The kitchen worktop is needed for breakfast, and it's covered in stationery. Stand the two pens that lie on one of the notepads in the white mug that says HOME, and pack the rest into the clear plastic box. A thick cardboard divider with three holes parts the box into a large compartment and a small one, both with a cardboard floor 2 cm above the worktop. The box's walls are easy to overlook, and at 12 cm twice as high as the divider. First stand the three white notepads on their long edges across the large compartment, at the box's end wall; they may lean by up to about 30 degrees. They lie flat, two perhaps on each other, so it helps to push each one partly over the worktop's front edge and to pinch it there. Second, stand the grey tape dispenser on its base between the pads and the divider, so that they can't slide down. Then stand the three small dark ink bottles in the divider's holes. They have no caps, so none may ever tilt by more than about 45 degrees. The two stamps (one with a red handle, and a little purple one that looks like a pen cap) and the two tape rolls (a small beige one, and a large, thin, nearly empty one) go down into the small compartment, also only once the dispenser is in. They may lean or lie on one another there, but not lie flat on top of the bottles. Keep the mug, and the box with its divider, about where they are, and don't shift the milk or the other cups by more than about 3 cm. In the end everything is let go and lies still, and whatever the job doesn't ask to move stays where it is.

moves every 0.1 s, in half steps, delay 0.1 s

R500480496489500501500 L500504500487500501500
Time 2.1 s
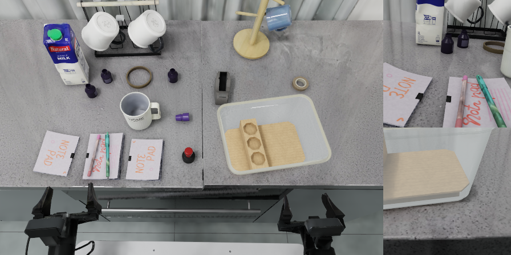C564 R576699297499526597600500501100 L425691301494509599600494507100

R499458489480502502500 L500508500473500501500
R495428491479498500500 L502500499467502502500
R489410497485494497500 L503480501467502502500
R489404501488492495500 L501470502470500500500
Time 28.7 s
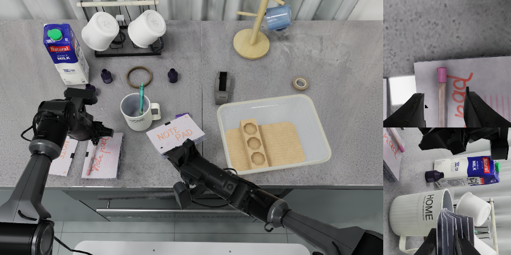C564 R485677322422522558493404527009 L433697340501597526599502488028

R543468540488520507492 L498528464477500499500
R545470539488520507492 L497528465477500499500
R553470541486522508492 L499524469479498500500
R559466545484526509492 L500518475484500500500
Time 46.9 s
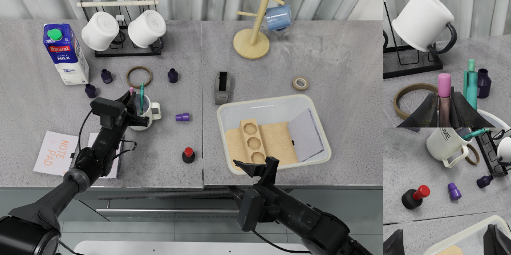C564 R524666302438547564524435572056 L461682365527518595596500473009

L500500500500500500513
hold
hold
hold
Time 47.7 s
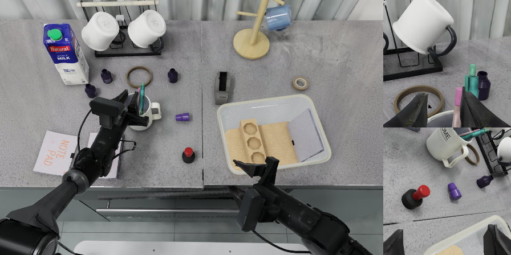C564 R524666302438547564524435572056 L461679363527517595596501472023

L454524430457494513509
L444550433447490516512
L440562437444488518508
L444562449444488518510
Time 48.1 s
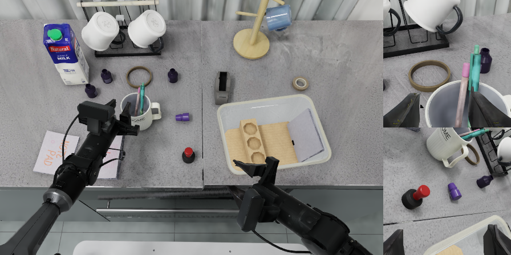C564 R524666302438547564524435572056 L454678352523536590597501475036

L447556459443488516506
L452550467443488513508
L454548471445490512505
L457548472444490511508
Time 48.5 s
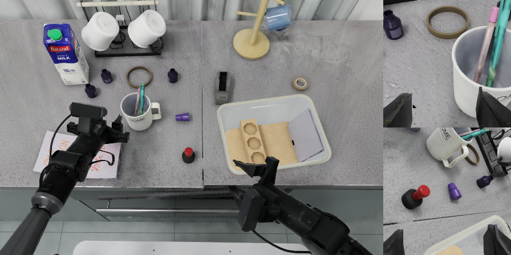C564 R524666302438547564524435572056 L448683346515558580598502480046

L458552471441490510505
L459556472439490509508
L459558472439492509506
L462562478438492507510
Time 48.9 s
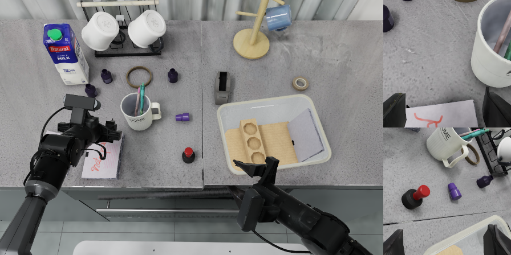C564 R524666302438547564524435572056 L442685343509575565599502484055

L463566479438492507507
L468570488441492505511
L470570492447492504508
L475566491454494503505
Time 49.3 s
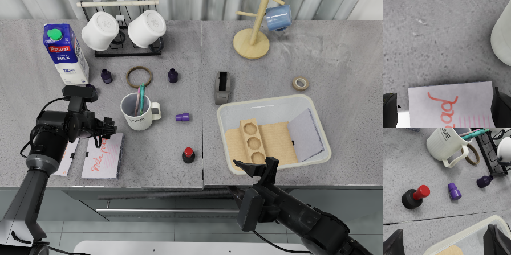C564 R524666302438547564524435572056 L436690344504590544599502488069

L480554484462494501500
L483548482468496500506
L487544480472496500505
L487542480473496501500
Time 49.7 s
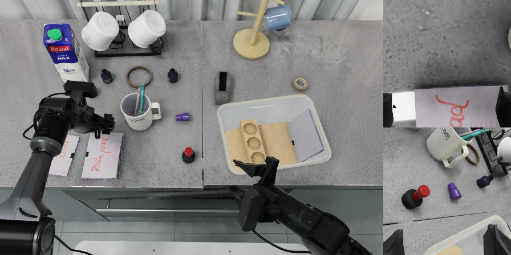C564 R524666302438547564524435572056 L434694347502594535599501489075

L488542479473496501500
L488542479472496500500
L486542478470496500500
L488538475473496501500
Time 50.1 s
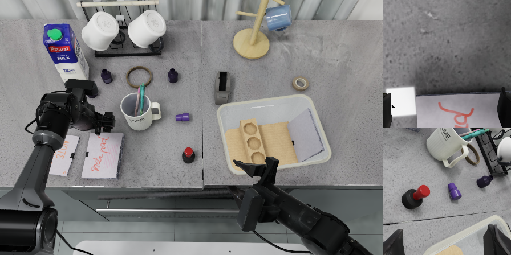C564 R524666302438547564524435572056 L433697349502595531599501490076

L490532469475496500500
L492528465478498501500
L492526465479498500500
L492526465479498500500
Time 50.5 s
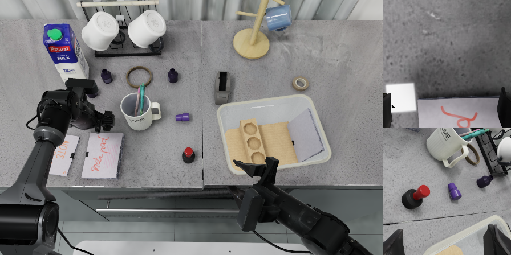C564 R524666302438547564524435572056 L433698350502595530600501490076

L492526465479498500500
L496524468479498500500
L497520474484498500500
L499512482491498500500
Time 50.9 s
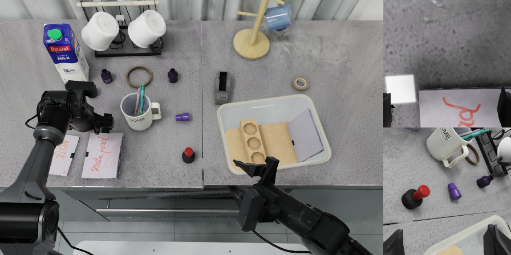C564 R524666302438547564524435572056 L432700347502597524600500491076

L500506491
L500502496
hold
hold
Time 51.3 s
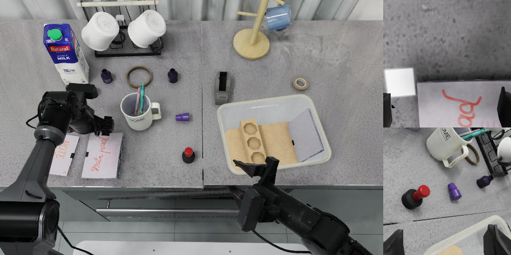C564 R524666302438547564524435572056 L432701346502598521600500491076

hold
R478490517513494499500 L500512525509502500500
R456482536527488499500 L501524550520506498500
R455480534529488498500 L499524551520506498500
R446482535530486497500 L498530542515506498500
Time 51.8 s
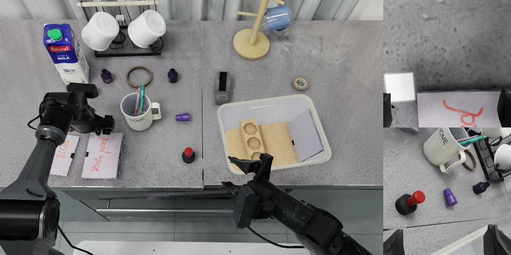C564 R521666305437544564521430568056 L432703349502597525600500491076

R434486534530484497500 L499534531511504499500
R433488533530484497500 L498532524509502500500
R429492528534482495500 L498534517504502500500
R425494526536480494500 L500532509
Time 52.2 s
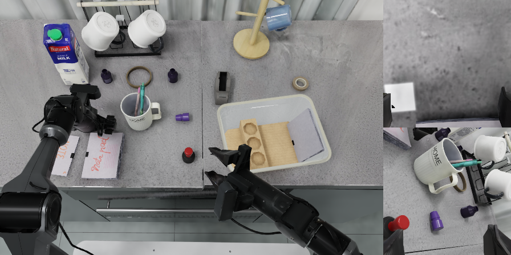C564 R510666310433537564513421560056 L431709352503596528599500489076

R436492520532482496500 L501526506
R432494513535480497500 L499514507
R426494507537476496500 L500506509
R437490503533478498500 L501506506
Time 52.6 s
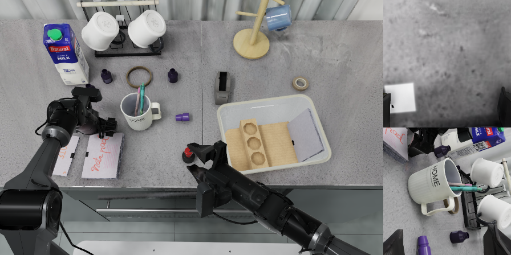C564 R499670314428532561503413549056 L431712352503596529599500489076

R435492498534478499500 L500506496502490499500
R429492492535476501500 L499506482501478497500
R440488490530478504500 L500506479501476497500
R438490484530478504500 L499508473499470498500
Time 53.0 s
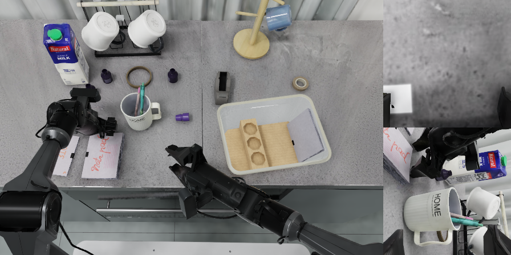C564 R487675315421527555493407536056 L431712352502595530600500495076

R434490477532474505500 L499508473499464498500
R443488479531478506500 L501508477498466497500
R443490472530476508500 L502508476498466497500
R442492466531474510500 L504508475497464499500
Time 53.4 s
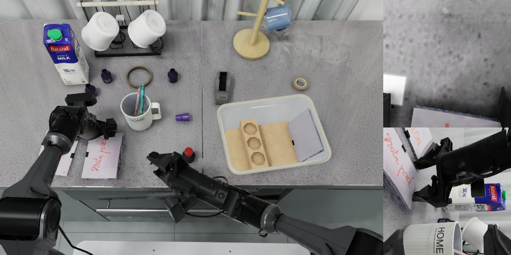C564 R476680312415523548487404523056 L431712348497595530599499514076

R445490467529476511500 L504510475497466499500
R448494460527474515500 L506510474496470500500
R451496457526474518500 L507510471496472500500
R451498454524474519500 L507510471494474501500
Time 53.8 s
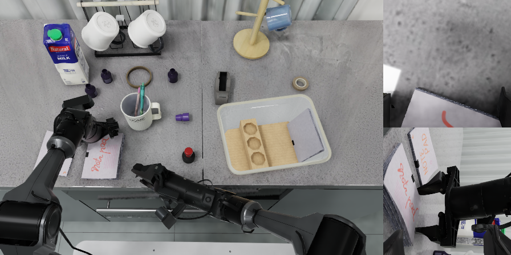C564 R466688307409518537485402511056 L431712346493595530595497532076

R458504454520478516500 L508510470495482503500
R467512457516480516500 L510510469493490504500
R473516460513482515500 L512512468493496504500
R482498469511486515500 L509510475493500504500
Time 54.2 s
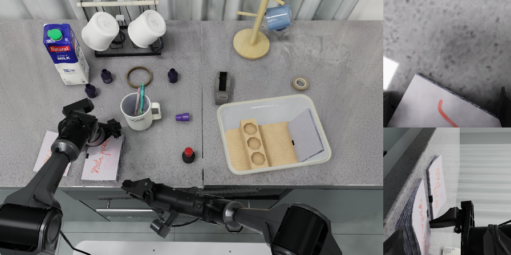C564 R459699300404514525486401504056 L433712343490595529591497542076

R491502475506490510500 L514510472494514506500
R495510480502492508500 L521510468496528505500
R499510482502494508500 L523510467497534506500
R500488488505498509500 L532512459497544506500
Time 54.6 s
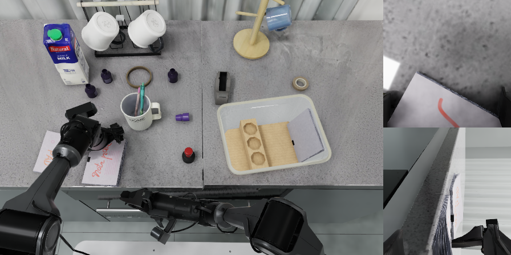C564 R457709296403516518485401504056 L435712340490595530593498537076

R502464492506500510500 L537512452494548506500
R503450498507500512500 L543512446496552505500
R504448500507502512500 L544514443496552505500
R505448502507502512500 L541514450495544503500
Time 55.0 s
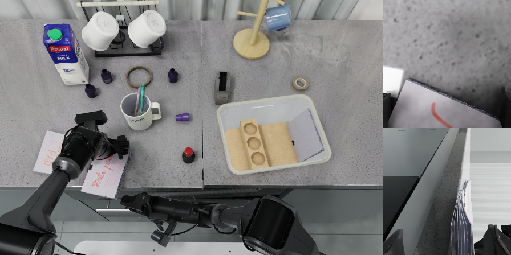C564 R456712294403516516484401505056 L441712333496595531599499515077

R504450500507502512500 L535514455495536503500
R504454503506502510500 L524510473498522501500
R502464503505502509500 L514510483498512501500
R502480503 L510488497494506501500
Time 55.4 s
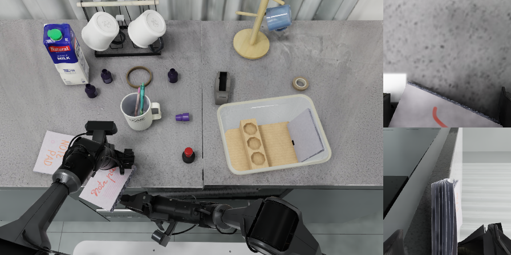C564 R457708294402512517488401502056 L445712327500595530600500498077

R501494502 L512466505490504503500
L491452521490496503500
L471448539494490501500
L460458543496488500500
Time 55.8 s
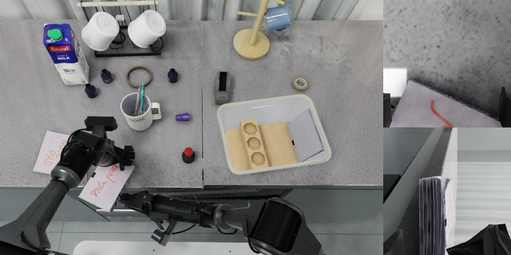C564 R457706294402511517489401501056 L445706328500596527600500499077

L443476541496484500500
L433490540494480501500
L421498539491476500500
L445500529494484501500
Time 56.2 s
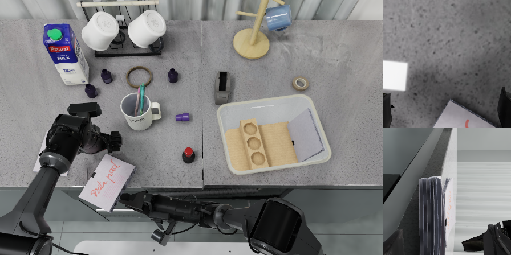C564 R457706294402511517489401501056 L436702334497597524599500511077

L443500525496486500500
L435498523495484498500
L419498527495478498500
L441498522495486498500
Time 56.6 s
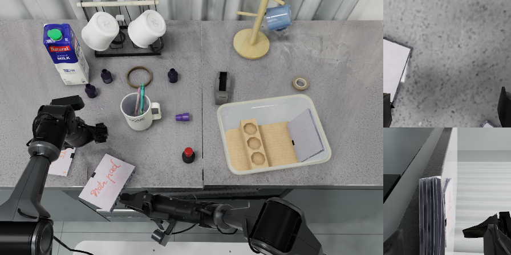C564 R457706294402511517489401501056 L427701337495598521598500520077

L443500516497486499495
L442500514497486499495
L439498514497484499500
L443498513497486499500
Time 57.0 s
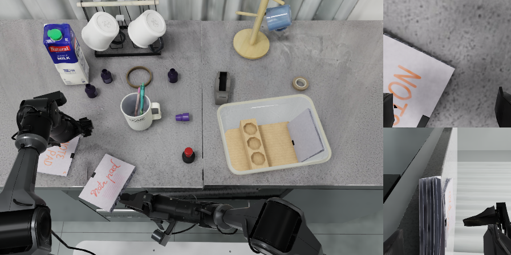C564 R457706294402511517489401501056 L415701339494598518595500533073

L460498511497492499500
L468498509499494498500
L472498507499496498500
L473498506499496498500
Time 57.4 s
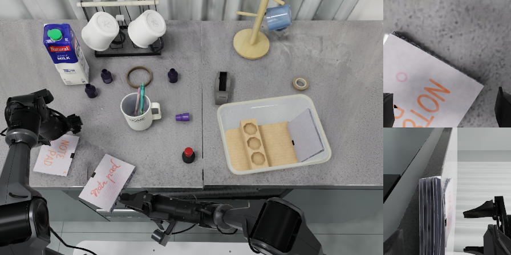C564 R457706294402511517489401501056 L409701341493598517592500539073

L478498506500496500500
L481498506
L481498506500498500500
L479498507500496500500
